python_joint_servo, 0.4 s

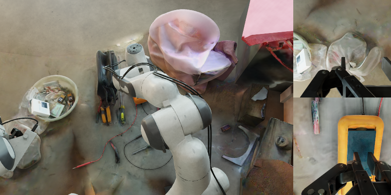R joints 16 26 -6 -114 3 135 -1, 584 -146 74, -7 -1 -100, -14 99 0, 19. L joints 26 -52 -4 -153 -1 107 -32, 284 382 342, 6 8 -99, -81 59 0, 63. Camera -10 -74 1315, 39 -8 -92, -20 -98 0
right.servo_j([0.287, 0.447, -0.102, -1.982, 0.056, 2.365, -0.011])
right.gripper.move(0.019)
left.servo_j([0.448, -0.900, -0.072, -2.667, -0.012, 1.873, -0.552])
left.gripper.move(0.063)

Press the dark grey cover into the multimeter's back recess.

right.servo_j([0.290, 0.473, -0.105, -1.976, 0.052, 2.378, 0.000])
right.gripper.move(0.020)
left.gripper.move(0.062)
